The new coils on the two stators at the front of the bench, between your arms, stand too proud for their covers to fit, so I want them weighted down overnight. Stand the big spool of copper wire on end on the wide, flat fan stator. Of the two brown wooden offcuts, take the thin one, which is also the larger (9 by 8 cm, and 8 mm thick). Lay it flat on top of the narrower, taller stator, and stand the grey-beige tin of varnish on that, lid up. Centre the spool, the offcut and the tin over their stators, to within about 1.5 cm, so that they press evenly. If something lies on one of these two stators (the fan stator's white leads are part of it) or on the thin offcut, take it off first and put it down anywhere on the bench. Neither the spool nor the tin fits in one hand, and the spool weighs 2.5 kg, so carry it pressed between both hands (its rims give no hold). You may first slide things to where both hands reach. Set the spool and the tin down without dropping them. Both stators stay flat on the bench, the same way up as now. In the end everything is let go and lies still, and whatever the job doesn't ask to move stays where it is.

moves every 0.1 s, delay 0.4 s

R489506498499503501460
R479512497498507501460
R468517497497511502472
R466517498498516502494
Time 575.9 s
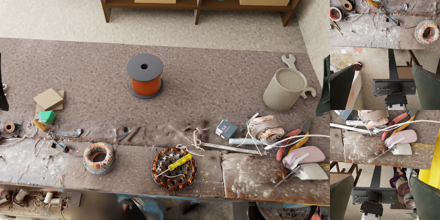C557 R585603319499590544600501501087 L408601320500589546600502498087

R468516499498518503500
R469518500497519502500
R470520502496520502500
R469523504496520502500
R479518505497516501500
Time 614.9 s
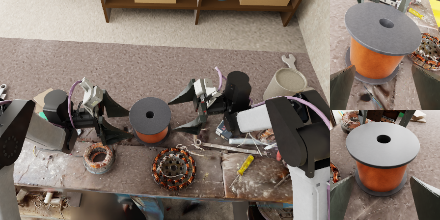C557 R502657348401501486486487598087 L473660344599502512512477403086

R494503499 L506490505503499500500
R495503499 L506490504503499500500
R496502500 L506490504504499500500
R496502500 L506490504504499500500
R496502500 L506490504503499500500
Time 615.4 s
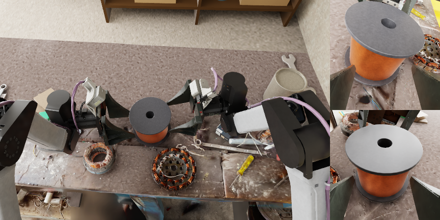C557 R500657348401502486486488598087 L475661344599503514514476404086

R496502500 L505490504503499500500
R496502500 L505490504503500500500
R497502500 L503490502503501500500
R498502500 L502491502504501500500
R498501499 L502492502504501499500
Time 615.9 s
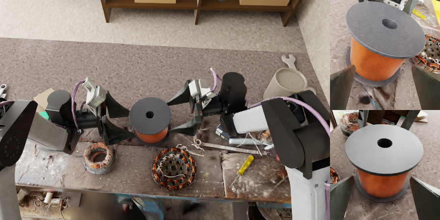C557 R499658348401502487487489598087 L475661345599503515515476404086

R498501499 L502492502504501499500
R498501500 L502493501503501499500
L502494501
L502494501
L501494502
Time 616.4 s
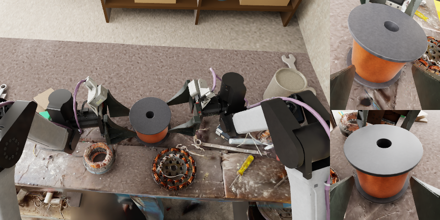C557 R499658348401502487487489599087 L475661345599503516516476404086

R494497497502499500500 L507493497502504499500
R488495496503498501500 L512491491502507499500
R483493494505498501500 L517490486502510499500
R479491493506497501500 L522489482502512499500
R479491492506497501500 L522489482503512499500
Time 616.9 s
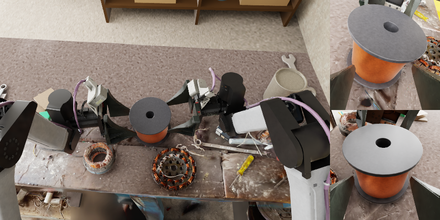C557 R499658348401502487487490599087 L475661345599503516516476404086

R475489491507496502500 L525488478503514498500
R472488490508496502500 L528487475503516498500
R470487489508496502500 L530487473503517498500
R469486489508496502500 L530487472503518498500
R469486489508496502494 L530487472503518498494
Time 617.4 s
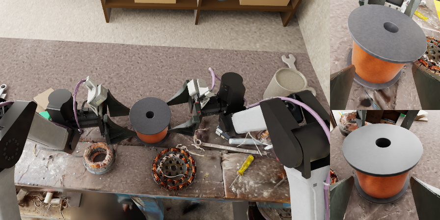C557 R499658348401502487487490599087 L475661345599503516516476404087

R469487489508496502494 L530487472503518498494
R469487489508496502494 L530487472503518498494
R470486489508496502504 L530487472503518498504
R469487489508496502500 L530487472503518498500
R469481490510495503500 L531483473504518498500
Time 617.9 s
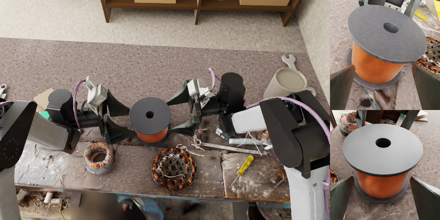C557 R499658348401502487487490599088 L476660345599503516516476404087

R469475491512495503500 L531478474506518498500
R468475491512495503500 L531478474506518498500
R468475491512495503500 L531478474506518498500
R468475491512495503500 L531479474506518498500
R468475491512495503500 L531478474506518498500
R469475491512495503500 L531478474506518498500
R469475491512495503500 L531478474506518498500
R469475491512495503500 L531479474506518497500
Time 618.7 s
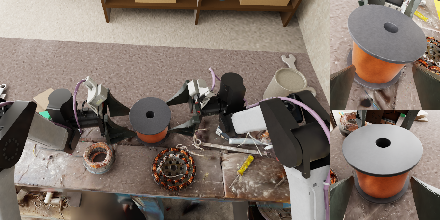C557 R499658348401502487487490599088 L476660345599503516516476404087

R468475491512495503500 L531478474506518497500
R477481493509496502514 L523486481504514498514
R487488496506498502500 L514492487502509499500
R495495498504499501500 L512497490502507499500
R501501499502499501500 L511500493501505499500
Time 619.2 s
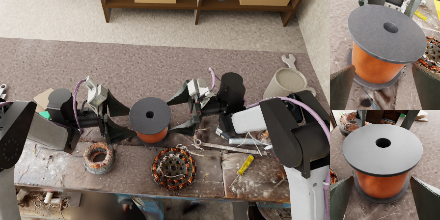C557 R499658348401502487487490599088 L476660345599504516516476404087

R506505500501500500500 L509503494500504500500
R505505500 L509503494500504500500
R505510500 L509503494500504500500
R506514500 L509503494500504500500
R505512500 L509502494500504500500
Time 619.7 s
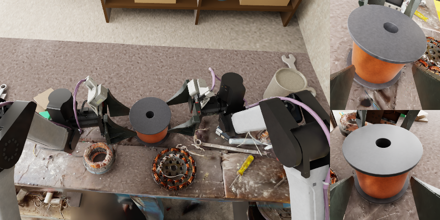C557 R499658348401502487487490599088 L476660345599504516516476404087

R505507500 L509503494500504500500
R504502500 L509503494500504500500
R502497499 L509503494500504500500
R501495499 L509503494500504500500
R499493498 L509503494500504500500
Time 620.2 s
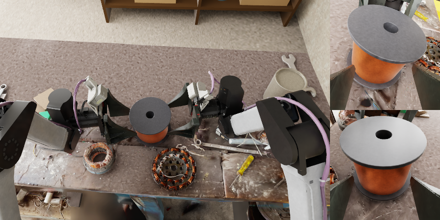C557 R499662348401502487487491599088 L476660345599503516516476404087

R498490498 L509503494500504500500
R497487498 L509503494500504500500
R497486498 L509503494500504500500
R497486498 L509503494500504500500
R497486498 L509503494500504500500
R497486498 L509503494500503500500
R497486498 L509503494500504500500
R498486498 L509503494500504500500
R498487497 L509503494500504500500
R498488497 L509503494500503500500
R498491498 L509503494500503500500
R498493498 L509503494500504500500
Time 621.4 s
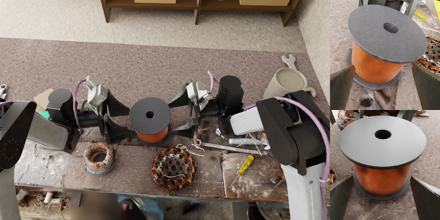C557 R498662348401502488488492599088 L476660345599503516516476404087

R498493498 L509503494500504500500
R498494498 L509502494500503500500
R498495498 L509503494500503500500
R498495498 L509503494500503500500
R492496495503497501500 L512504492500505499500
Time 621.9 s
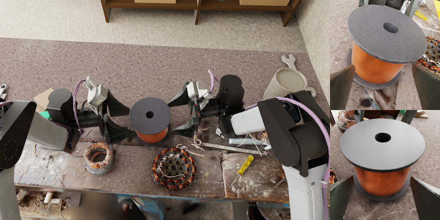C557 R498661348401502489488491599088 L476660345599503516516476404087

R485497492504495501500 L514505489500507499500
R481495491504495501500 L518505484500510499500
R477494491506495501500 L522505480499512499500
R478494491505495501500 L522505480499512499500
R475493490506495502500 L525504476499514499500
R472492490507494502500 L527504473498516499500
R470492489507494502500 L529504471498517499500
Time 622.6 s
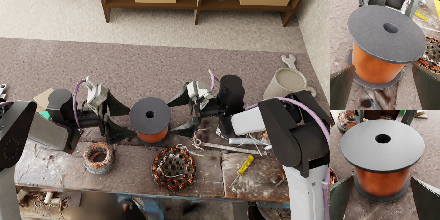C557 R498660348401502489489491599088 L476660345599503515516477404087

R470491489507494502500 L529504471498517499500
R470491490507494502494 L529504471498517499494
R470492489507494502494 L529504471498517499494
R470491490507494502494 L529504471498517499494
R470491489507494502504 L529504471498517499504
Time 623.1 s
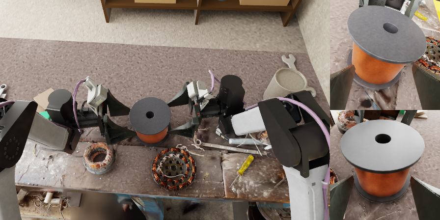C557 R499660348401502489489491599088 L476660345599503515516477404087

R470491490507494502500 L529504471498517499500
R470486491509494502500 L529499472500517499500
R469480491511493503500 L530495473501517499500
R469480491511493503500 L530495473501517499500
R469480491511493503500 L530495473502517499500
R469480491511493503500 L530495473501517499500
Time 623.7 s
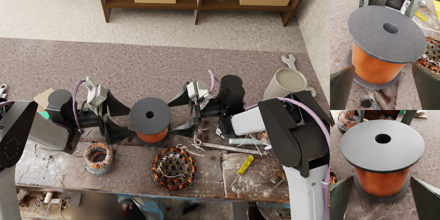C557 R499660348401502489489491599088 L476660345599503515516477404087

R469480491511493503500 L529495473501517499500
R469480491511493503500 L529495473502517499500
R469480492511494503500 L529495473502517499500
R469480491511493503500 L530495473502517499500
R469480491511493503500 L530495473502517499500
R466475486513490504500 L531484481506515498500
R462469480516486505500 L532472488510514497500
R463462478517486505500 L533465486511514497500
R464455477518486506500 L533459483512514497500
R465453475517486506500 L534456480511515497500
R466452474516487505500 L534454478511515497500
R467451473516487505500 L534453477510514497500
R467451472516486506500 L533453477510514497500
R467452472516486506500 L533455476510513497500
R468454471515485505500 L532457475509513498500
R468454471514485505500 L533458475508513498500
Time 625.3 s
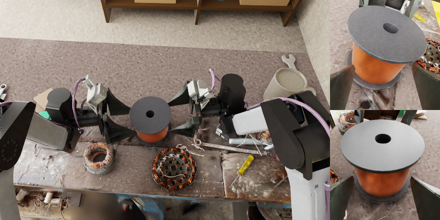C557 R499659348401503490489491599088 L476659345599503515515477404087

R468454472515486505500 L532457475509513497500
R469454472516486505500 L532457475510513497500
R470454471515486505500 L533457474509513497500
R473455470515486505500 L533457473509512497500
R475457468515486505500 L534458471509512497500
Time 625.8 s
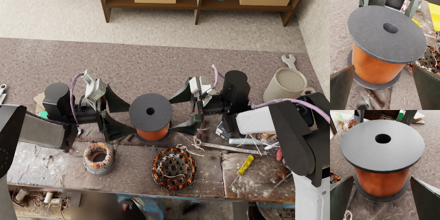C557 R499653346400502491490491599088 L476653344599503514514477404087

R479462463514487504500 L535462468509512497500
R482466459514487504500 L535465467508511497500
R484470457514488504500 L535468466508511497500
R484473457513487505500 L534470467509510497500
R485474457514487505500 L534470469510509496500
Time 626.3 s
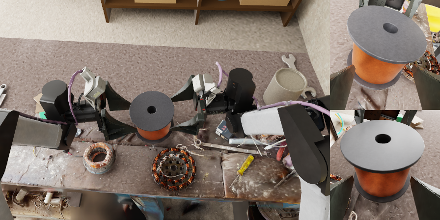C557 R501648344400502492491490599088 L478648342599502513513479403087

R486475457513486504500 L533469471510508496500
R487474458513487504500 L532468472509508496500
R487474460514487504500 L531467473510507496500
R487476460514487504500 L531467474511507495500
R488477459514486504500 L531468475511506495500
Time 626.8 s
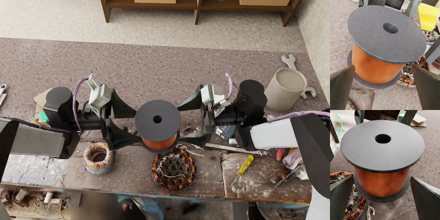C557 R505647335400502495495491599088 L482648334600503509509478403087

R489479460513486504500 L531468476510505495500
R491479460513486504500 L530467477510505495500
R492480461513487503500 L530467478511505494500
R493480462513487503500 L529467479511504494500
R494481463513487503500 L528467479511504494500
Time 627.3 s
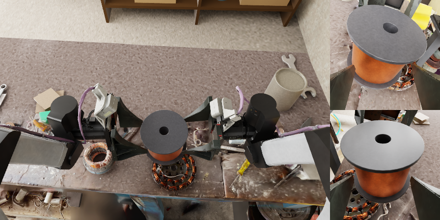C557 R509647327400503498498491600088 L486647326600503505506478403087

R494483464512486503500 L527467481510503493500
R493484469513486503500 L524468485511503493500
R491485474513486503500 L522468489510503493500
R491486477512486503500 L521470491510502493500
R491487478512486503500 L520471491510502493500
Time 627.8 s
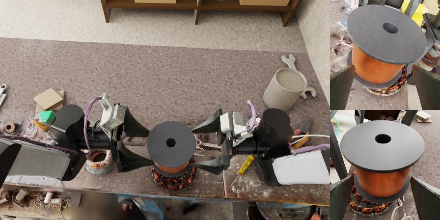C557 R514647317400503502502491600088 L491647317600503501502478403087

R490498481510486502500 L519483494508502495500
R488507484507486502500 L518493496506503496500
R488507486507486502500 L518493498506503495500
R488512486506486501500 L517498498505503496500
R488513485506487501500 L517499497504503496500
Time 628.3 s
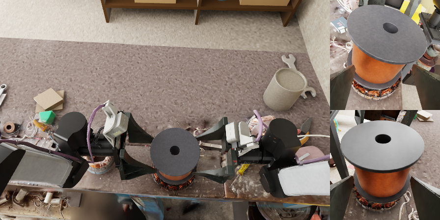C557 R516647312400503504503490599088 L493648313600503500501478402087

R488512484505487501500 L516500495503503497500
R489510483503487501500 L515499495502502498500
R489509482502487500500 L514501494500502499500
R490511481501487500500 L514503493
R490512481500488500514 L513506492499502500514
